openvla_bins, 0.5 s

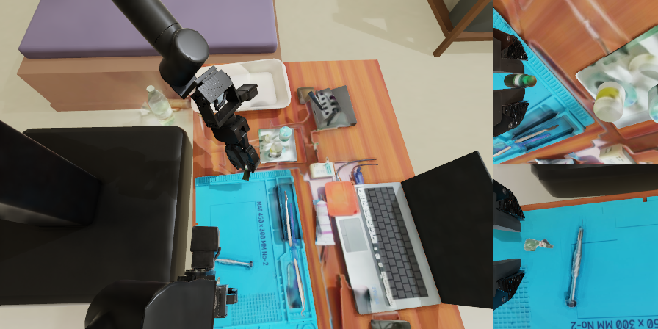R -75 308 580, 1 40 92, 100 0 -1, 34. L 0 7 706, 31 72 63, 79 17 -59, 18. Camera 714, 0 -39 -92

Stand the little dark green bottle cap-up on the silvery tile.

128 128 128 128 128 128 109 139 110 134 170 183 142 14
